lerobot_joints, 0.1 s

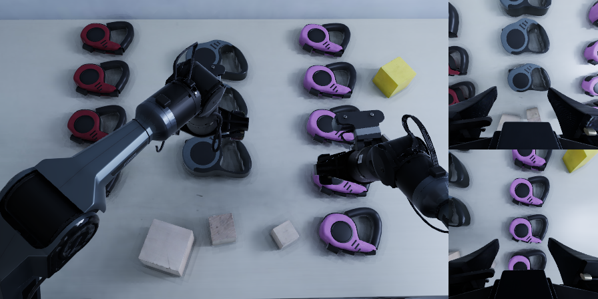R joints 15 83 -44 -6 39 12, 285 -251 116, 30 0 -95, 7 -100 2, 99. L joints -40 118 -97 4 66 -35, 351 29 142, 17 -2 -98, -9 -100 0, 99. Camera 1 5 851, 40 -2 -92, 0 -100 2
{"right_j1.pos": 15.0, "right_j2.pos": 83.5, "right_j3.pos": -43.6, "right_j4.pos": -5.9, "right_j5.pos": 38.7, "right_j6.pos": 12.4, "right_grip.pos": 99, "left_j1.pos": -40.2, "left_j2.pos": 117.6, "left_j3.pos": -96.8, "left_j4.pos": 3.8, "left_j5.pos": 66.4, "left_j6.pos": -35.3, "left_grip.pos": 99}

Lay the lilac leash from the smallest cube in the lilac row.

{"right_j1.pos": 15.7, "right_j2.pos": 82.5, "right_j3.pos": -44.8, "right_j4.pos": -5.2, "right_j5.pos": 41.1, "right_j6.pos": 11.5, "right_grip.pos": 100, "left_j1.pos": -40.2, "left_j2.pos": 117.6, "left_j3.pos": -96.8, "left_j4.pos": 3.8, "left_j5.pos": 66.4, "left_j6.pos": -35.3, "left_grip.pos": 100}
